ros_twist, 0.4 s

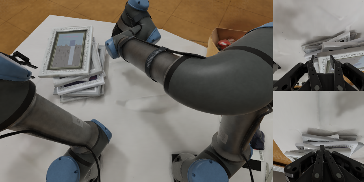R 614 153 173, 4 51 -86, -99 -11 -12, 0. L 439 535 178, 12 -45 -88, 99 2 13, 51. Camera 79 -5 754, 42 1 -91, 2 -100 0

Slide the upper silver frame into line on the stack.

right_twist: {linear: {x: 0.025, y: 0.045, z: -0.025}, angular: {x: 0.09, y: 0.08, z: -0.12}}
right_gripper: {position: 0.000}
left_twist: {linear: {x: 0.011, y: 0.021, z: -0.028}, angular: {x: -0.09, y: 0.06, z: 0.14}}
left_gripper: {position: 0.050}
